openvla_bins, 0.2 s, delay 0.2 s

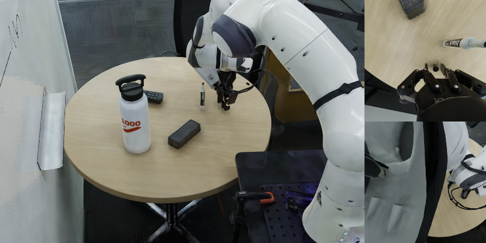R 153 -65 1556, 1 76 65, -43 -58 69, 46. Camera 1010, -1 -75 -67

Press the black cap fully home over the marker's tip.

128 128 128 128 129 127 135
